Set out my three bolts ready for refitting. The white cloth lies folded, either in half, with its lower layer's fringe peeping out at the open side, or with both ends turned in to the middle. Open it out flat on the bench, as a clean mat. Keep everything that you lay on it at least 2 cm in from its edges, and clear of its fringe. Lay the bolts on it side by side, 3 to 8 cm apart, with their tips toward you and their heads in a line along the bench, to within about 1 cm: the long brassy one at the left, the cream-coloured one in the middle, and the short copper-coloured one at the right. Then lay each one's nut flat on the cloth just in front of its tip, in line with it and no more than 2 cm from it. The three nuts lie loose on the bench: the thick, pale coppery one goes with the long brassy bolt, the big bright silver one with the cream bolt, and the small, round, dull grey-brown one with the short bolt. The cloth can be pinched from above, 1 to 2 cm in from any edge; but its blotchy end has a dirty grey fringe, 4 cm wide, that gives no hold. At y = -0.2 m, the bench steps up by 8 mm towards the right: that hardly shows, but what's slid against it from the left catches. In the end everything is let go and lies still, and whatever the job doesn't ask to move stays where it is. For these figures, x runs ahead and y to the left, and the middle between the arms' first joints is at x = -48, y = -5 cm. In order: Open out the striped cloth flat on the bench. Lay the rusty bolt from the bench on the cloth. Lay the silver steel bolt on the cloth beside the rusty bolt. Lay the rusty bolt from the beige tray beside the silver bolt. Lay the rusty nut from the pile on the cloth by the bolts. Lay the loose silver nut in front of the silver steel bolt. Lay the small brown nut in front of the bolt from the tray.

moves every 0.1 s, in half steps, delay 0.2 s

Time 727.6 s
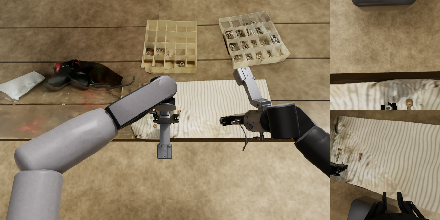C563 R547692338473587541596520521020e613636248 L499716345502599514400502502014e442624286

L502502504
L502504504
L500506504
L500506506
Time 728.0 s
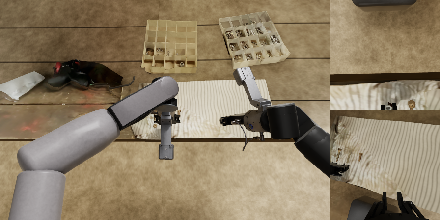C563 R547692338473587541596520521020e613636248 L500717345502599513400502502014e443625286

L498504506
L500500504
L500496504
L500496504
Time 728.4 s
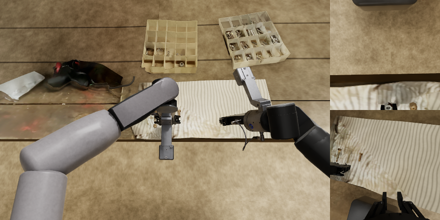C563 R547692338473587541596520521020e613636248 L500718345502599514400502502014e443625286

L498496504
L498496504
L498496504
L498496504
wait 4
L500488500500502500514
L500476500500502500509
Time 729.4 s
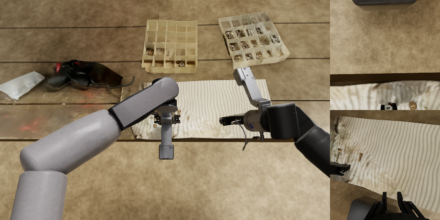C563 R547692338473587541596520521020e613636248 L500718346502599514400502502014e443625286

L502476498500500500505
L492486500
L480490503
L472490506502498500500
